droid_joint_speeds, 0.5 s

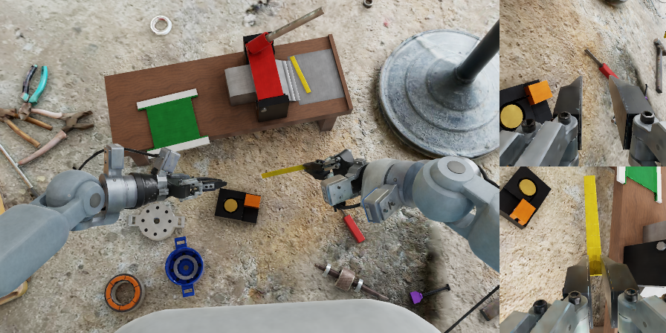R joints -54 26 -14 112 -19 3 -30, 385 -123 256, 38 61 -70, 74 26 62, 10. L joints 40 -39 34 -83 -78 22 33, 381 56 191, 17 -87 -47, -46 -49 74, 20. Camera 104 7 1197, 29 -2 -96, -5 -100 0

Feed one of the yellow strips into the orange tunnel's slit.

[-0.01, 0.03, -0.12, -0.13, -0.38, 0.34, 0.16, 1.00, -0.28, -0.29, 0.20, 0.56, 0.46, -0.25, 0.90, 0.80]
